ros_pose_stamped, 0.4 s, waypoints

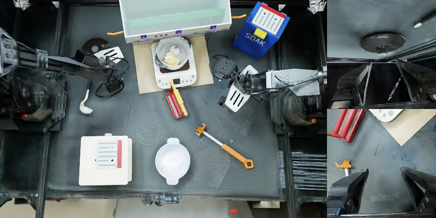R 30 -191 92, 11 33 -94, 83 -55 -10, 63. L 194 263 61, 61 36 -71, -50 87 1, 49. Camera -177 14 870, 20 0 -98, 2 -100 0
right_pose: {position: {x: 0.0305, y: -0.1910, z: 0.0921}, orientation: {x: -0.871, y: -0.459, z: -0.125, w: 0.122}}
right_gripper: {position: 0.0634}
left_pose: {position: {x: 0.1937, y: 0.2634, z: 0.0608}, orientation: {x: -0.237, y: 0.893, z: 0.101, w: 0.369}}
left_gripper: {position: 0.0495}

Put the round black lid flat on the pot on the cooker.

right_pose: {position: {x: 0.0303, y: -0.1907, z: 0.0923}, orientation: {x: -0.871, y: -0.460, z: -0.125, w: 0.123}}
left_pose: {position: {x: 0.2155, y: 0.2752, z: 0.0348}, orientation: {x: -0.242, y: 0.890, z: 0.105, w: 0.372}}
left_gripper: {position: 0.0502}
